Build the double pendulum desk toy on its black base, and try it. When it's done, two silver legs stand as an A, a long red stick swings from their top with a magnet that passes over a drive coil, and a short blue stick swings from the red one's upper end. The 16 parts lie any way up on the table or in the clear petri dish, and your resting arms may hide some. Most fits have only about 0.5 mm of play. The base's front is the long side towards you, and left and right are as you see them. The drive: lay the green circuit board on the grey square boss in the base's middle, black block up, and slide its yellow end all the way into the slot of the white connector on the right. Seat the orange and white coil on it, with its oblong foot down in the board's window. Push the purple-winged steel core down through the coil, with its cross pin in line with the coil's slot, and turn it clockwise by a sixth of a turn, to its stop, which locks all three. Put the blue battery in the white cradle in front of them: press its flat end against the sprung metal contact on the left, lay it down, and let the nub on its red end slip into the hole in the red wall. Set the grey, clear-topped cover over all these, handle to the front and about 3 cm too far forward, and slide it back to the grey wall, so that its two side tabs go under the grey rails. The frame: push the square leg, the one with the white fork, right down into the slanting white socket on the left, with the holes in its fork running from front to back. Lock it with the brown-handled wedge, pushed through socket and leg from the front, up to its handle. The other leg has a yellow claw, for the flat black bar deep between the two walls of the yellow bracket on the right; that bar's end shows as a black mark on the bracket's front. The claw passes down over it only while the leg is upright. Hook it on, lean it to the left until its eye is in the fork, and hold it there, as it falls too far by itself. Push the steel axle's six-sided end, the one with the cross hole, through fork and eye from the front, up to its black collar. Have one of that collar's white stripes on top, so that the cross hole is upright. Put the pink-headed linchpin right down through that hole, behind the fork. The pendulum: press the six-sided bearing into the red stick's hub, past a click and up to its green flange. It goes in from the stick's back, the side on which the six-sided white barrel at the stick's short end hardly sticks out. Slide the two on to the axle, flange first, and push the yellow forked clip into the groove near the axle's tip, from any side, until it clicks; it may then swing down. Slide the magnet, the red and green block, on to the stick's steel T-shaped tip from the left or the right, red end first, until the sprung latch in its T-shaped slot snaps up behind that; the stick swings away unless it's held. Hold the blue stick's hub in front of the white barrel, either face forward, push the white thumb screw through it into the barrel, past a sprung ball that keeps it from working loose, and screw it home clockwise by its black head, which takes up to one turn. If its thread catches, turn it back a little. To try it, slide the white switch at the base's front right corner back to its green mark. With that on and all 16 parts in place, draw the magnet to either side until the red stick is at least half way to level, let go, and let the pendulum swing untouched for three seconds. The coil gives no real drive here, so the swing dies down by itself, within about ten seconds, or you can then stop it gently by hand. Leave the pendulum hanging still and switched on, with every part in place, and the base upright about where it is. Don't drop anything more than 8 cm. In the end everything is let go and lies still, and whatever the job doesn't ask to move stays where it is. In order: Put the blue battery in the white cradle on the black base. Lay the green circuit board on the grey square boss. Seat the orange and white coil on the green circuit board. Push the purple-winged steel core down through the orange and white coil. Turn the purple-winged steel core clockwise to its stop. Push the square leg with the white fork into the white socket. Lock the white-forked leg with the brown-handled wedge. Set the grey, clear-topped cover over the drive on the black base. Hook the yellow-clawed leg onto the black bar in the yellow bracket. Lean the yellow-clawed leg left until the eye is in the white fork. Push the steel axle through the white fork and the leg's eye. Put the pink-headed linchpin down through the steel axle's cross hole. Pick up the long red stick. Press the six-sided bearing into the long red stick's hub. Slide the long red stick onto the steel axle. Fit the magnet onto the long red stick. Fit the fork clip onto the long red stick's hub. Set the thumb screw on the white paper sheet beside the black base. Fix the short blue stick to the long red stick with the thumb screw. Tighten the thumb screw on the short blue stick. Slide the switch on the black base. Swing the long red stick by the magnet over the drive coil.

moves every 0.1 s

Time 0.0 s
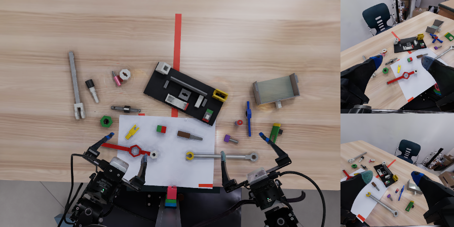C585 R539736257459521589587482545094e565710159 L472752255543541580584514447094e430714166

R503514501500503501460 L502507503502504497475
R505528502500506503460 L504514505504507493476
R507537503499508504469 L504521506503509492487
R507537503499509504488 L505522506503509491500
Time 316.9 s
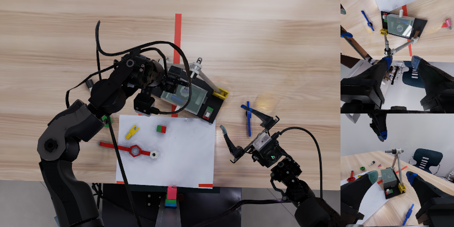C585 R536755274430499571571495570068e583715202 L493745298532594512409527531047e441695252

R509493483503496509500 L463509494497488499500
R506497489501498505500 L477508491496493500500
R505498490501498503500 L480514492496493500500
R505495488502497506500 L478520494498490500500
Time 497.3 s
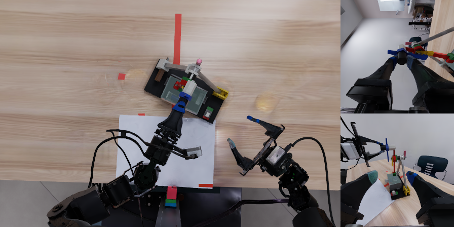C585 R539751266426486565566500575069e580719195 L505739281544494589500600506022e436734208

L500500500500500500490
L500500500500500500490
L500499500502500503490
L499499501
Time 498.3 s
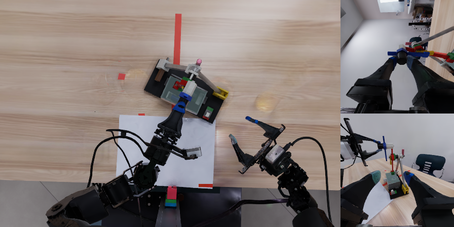C585 R539753267429490569569502572046e580719194 L505740281545494589501600506022e435734209

R490516500488510497460 L496499503499500497490
R489519500487512496463 L496499503498500497490
R487519500487512496476 L495500502498500497490
R486519499486512496495 L495499502499499496490
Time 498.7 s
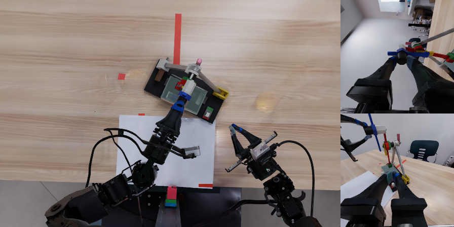C585 R536761268442510581581508558000e579719190 L504739282545494589506600503022e435733209

R487519500486512496500 L495499503499499496490e496497504
R488519500487512497500 L495499503499499496490e496497504
R488519500487513497500 L495499502500500499518
R488520500486513496500 L496500502500500500518
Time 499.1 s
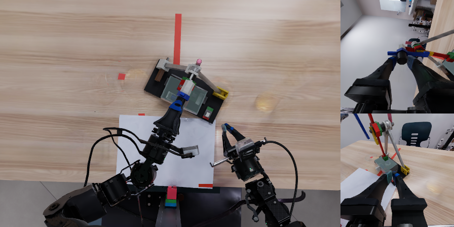C585 R532770269460530587592511539000e575722187 L503740282545494589510600502031e433732209

R486519500486513496500 L492500490500500500514
R486519500487513497500 L488499478
R486518500487512497500 L485501475496502495531
R488518503487512496500 L486501478491504491531
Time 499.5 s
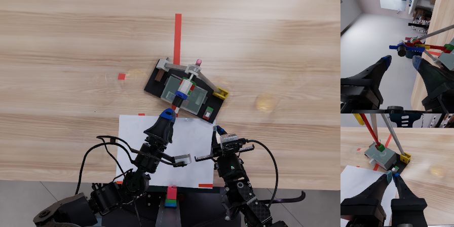C585 R528779269479550584598510518000e568728187 L498740275544496589514599498059e428729205

R487517504487513496500 L488498486489505489518
R487518503487513496500 L490496493489505487500
R487519502487512496500 L489494497489505487500
R489520502487512495500 L489495497489505487500
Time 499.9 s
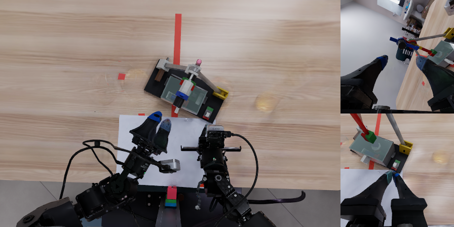C585 R524786269496565576600506500000e559734191 L494740273550503587528594481069e422724204

R489517502489511496500e464513507 L490494496490505487500
R491515502490510496500e463510504 L490495496489505487500
R495510499493506499500 L490495497489505487500e488485493
R499504499 L489494497490505488500e490485492
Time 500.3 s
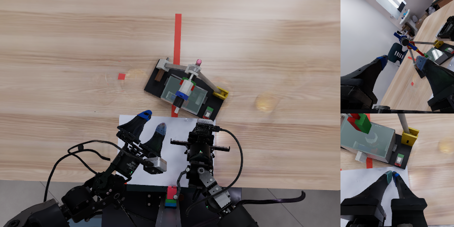C585 R520792269508575566599501488000e547738193 L489739271557507582546580461069e416716203

R502500502 L489495496489505488500
R501500501e487501491 L490496496489505488500
Re484501489 L491496497489505488500
R499503496 L490497497489505488500
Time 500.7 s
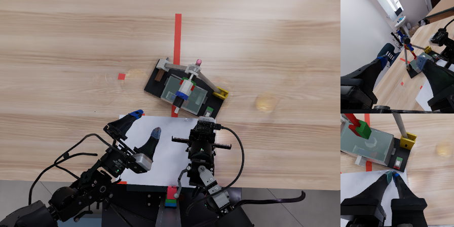C585 R521791271509574567599500487000e545738192 L486738270563509577555564447069e412711202

R500502497 L489497497489505488500
L488498497489505488500
Re487500492 L488497497489505488500
Re486500491 L488498497489505488500
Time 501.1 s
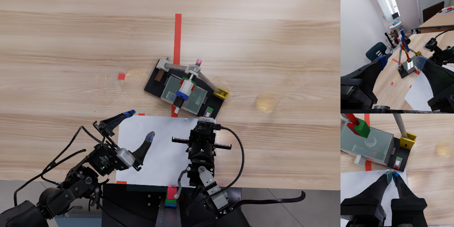C585 R521791271509574567599499488000e543738191 L482737268571509570561543433069e410704202

R500501498 L489497497489505488500
L489498498489504489500
L492498499494502493500
L493499499495502494500
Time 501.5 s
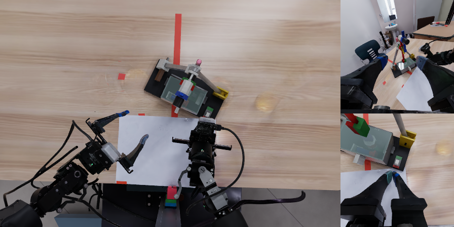C585 R521791270509574566599500487000e541738190 L478737267577508564561522424069e408700202

L493498498493503492500
Re493500496 L492498499493503492500
Re493500496 L495498500496501496500
L494498501496501496500
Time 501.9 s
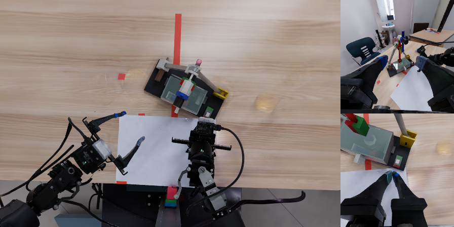C585 R521791270509574566599500487000e540738189 L476737266580506560560509420069e408699202

L493496500494503492500
L494497501496501495500
L497498502
L499497501
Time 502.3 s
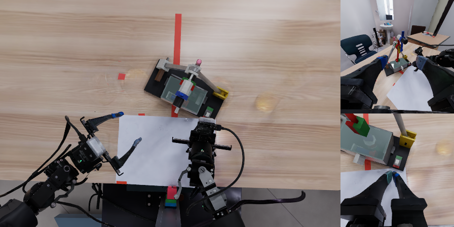C585 R521791270509574566599500487000e540738189 L475737266581506559559501419069e408699202

L500497501
L500497501
L500497501
L500498500
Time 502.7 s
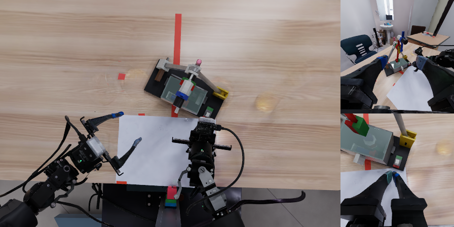C585 R521791270509574566599500487000e540738189 L475736266581505559559501419069e408699203

hold
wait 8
R503507505501499500500
R506513508501498500500
R507514506
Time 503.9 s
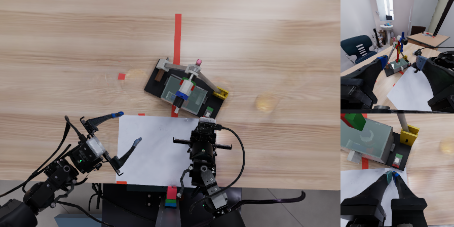C585 R522795271507575566599500489000e539738190 L475736266581505559559501419069e408699203

R507505512
R506503512
R506501511
R505500509
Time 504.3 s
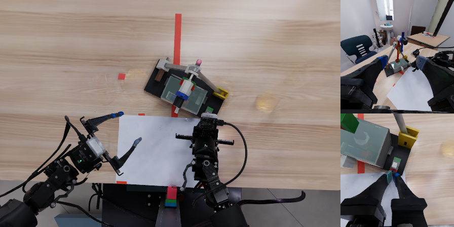C585 R523797273507575566599500489000e540738192 L475736266581505559559501419069e408699203

R505498510
R504498509
R505497510
R506497511e508500510
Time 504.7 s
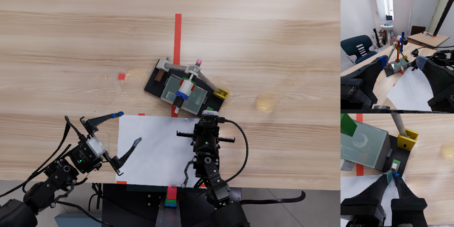C585 R524797276507575566599501489000e540739194 L475736266581505559559501419069e408699203

R506498511e508500510
R505498508
R503498505
R502497504
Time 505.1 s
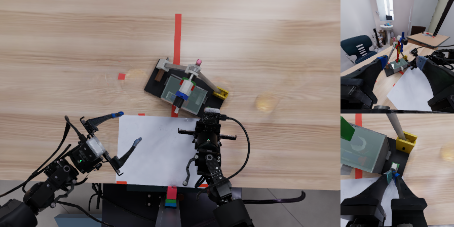C585 R525797277507575566599501489000e541739196 L475736266581505559559501419069e408699203

R502497504
R502498503
R502498503
R501498502
R501498502
R500498502
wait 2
R499491493500499499500
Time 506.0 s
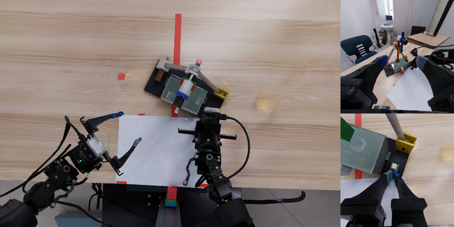C585 R525796277507575566599500489000e543738195 L475736266581505559559501419069e408699203

R497483485500498498500
R505478472502493496500
R512480459501489495500
R511484461501487492500
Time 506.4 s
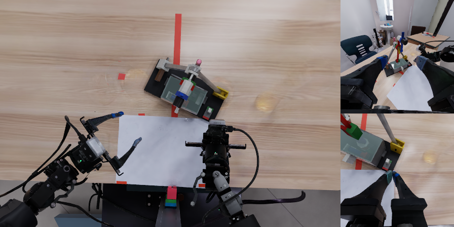C585 R531786269508570571600490499000e550736186 L475736266581505559559501419069e408699203

R500483472503486492500e513487470
R489486484504486492500e502493481
R485492490503488491500
R479494499504488490500
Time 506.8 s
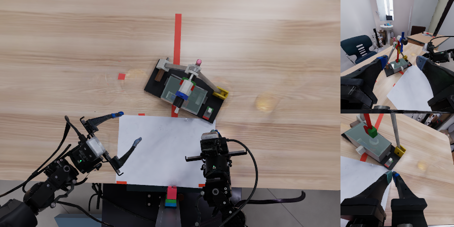C585 R527779265503562579595475516000e554733180 L475736266581505559559501419069e408699203

R477496503504489490500
R475496511506489490500
R472499514506489490500
R471503517504491492500e479509515
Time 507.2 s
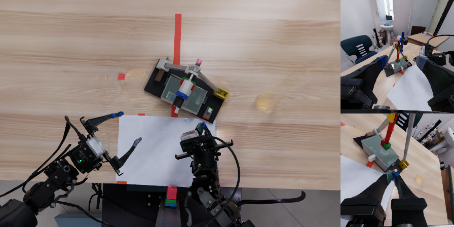C585 R518776272499552585587458527000e551735186 L475736266581505559559501419069e408699203

R470506518503494494500e475509517
R472507517502495495500
R474507517502495494500
R475508516502496495500
